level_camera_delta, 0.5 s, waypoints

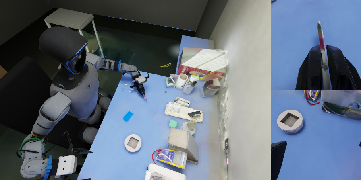R -170 570 50, 83 56 9, 8 4 -100, 82. L 55 735 473, 41 51 -76, -88 -2 -48, 8. Camera 782, 1 82 57, 100 -1 0

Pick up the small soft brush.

R500500500 L478512437503569500492
